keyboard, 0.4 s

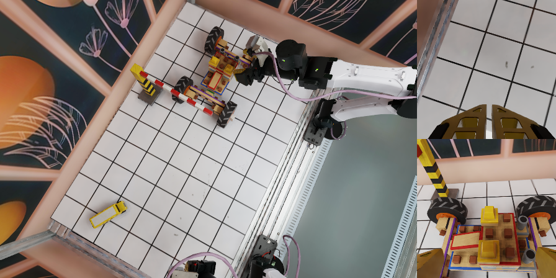R 111 700 395, -81 43 40, 46 4 88, 79. L -61 741 -259, -55 83 9, 18 1 98, 0. Camera 924, 0 98 18, 100 0 0

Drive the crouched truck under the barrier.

R> d24 f33 s16 i6 j13 x4
